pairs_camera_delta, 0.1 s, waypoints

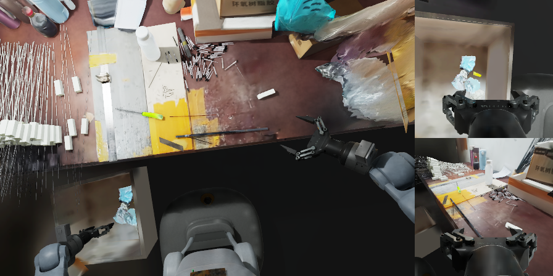R 255 -24 802, -72 -36 59, 50 -86 8, 103. L -475 401 1161, 21 -5 98, 95 -24 -22, 103. Camera 1646, 1 -10 -100

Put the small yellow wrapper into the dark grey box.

done
